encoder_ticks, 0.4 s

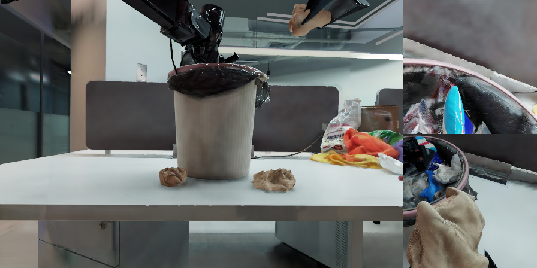R joints 3 72 79 -35 -18 -9, 390 -226 337, 81 35 -48, 40 -92 0, 42. L joints -38 137 131 -11 -30 -38, 595 -26 250, 95 -9 -29, 7 -87 48, 40. Camera -47 -18 112, 100 3 -1, 3 -100 2
2078,2862,2950,1648,1849,1943,42,1618,3606,3534,1920,1703,1611,40

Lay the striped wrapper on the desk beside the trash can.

2078,2862,2950,1648,1849,1943,0,1625,3645,3588,1908,1709,1620,40
